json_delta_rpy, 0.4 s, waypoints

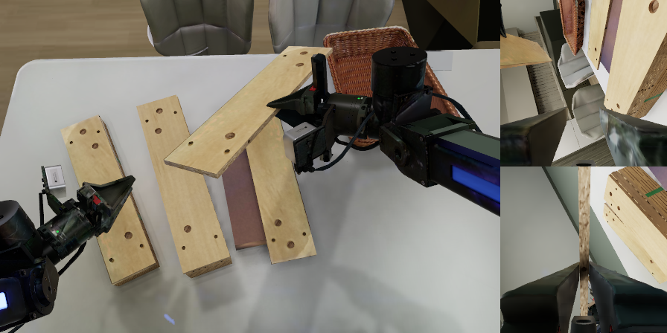R 464 -90 317, 53 76 -37, -50 -8 -86, 8. L 423 169 222, 60 -73 -33, -3 39 -92, 35. Camera 173 13 800, 38 -8 -92, -21 -98 0

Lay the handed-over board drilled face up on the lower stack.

{"right": {"position": {"x": -17.4, "y": 14.0, "z": -30.0}, "rotation": {"roll": -4.0, "pitch": -21.1, "yaw": 16.9}, "grip": 0.00}, "left": {"position": {"x": 8.8, "y": -53.1, "z": 0.0}, "rotation": {"roll": -11.7, "pitch": -0.1, "yaw": -7.5}, "grip": 0.41}}
